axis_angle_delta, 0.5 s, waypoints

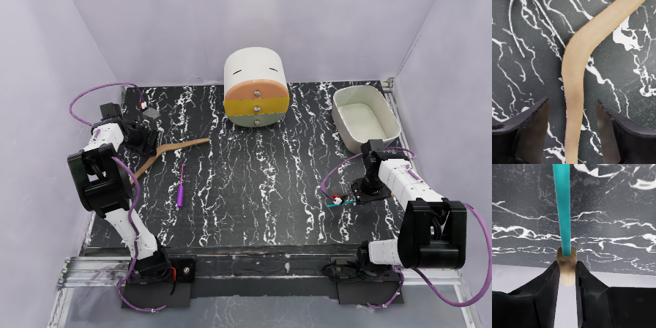R 213 -373 62, 2 -17 -99, 99 16 -1, 16. L 409 394 62, 48 -30 -83, -52 -85 1, 48. Camera -178 25 951, 50 2 -86, 0 -100 -3

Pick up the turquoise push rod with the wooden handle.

right position: 4.0 10.0 -0.2; rotation: -0.01 0.00 -1.00 31.3; gripper: 0.0
left gripper: 4.9
